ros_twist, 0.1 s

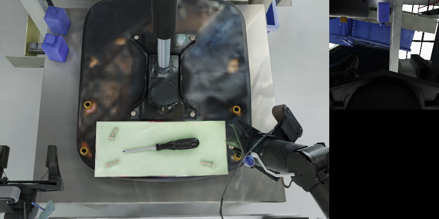R 199 -153 110, 34 39 -86, 63 58 51, 7. L 188 290 127, 100 -2 -5, 2 100 -3, 86. Camera 27 3 919, 30 0 -95, -2 -100 0

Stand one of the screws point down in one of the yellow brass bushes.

right_twist: {linear: {x: -0.015, y: -0.015, z: 0.014}, angular: {x: 0.33, y: 0.23, z: -0.53}}
right_gripper: {position: 0.004}
left_twist: {linear: {x: 0.000, y: 0.000, z: 0.000}, angular: {x: 0.00, y: 0.00, z: 0.00}}
left_gripper: {position: 0.086}
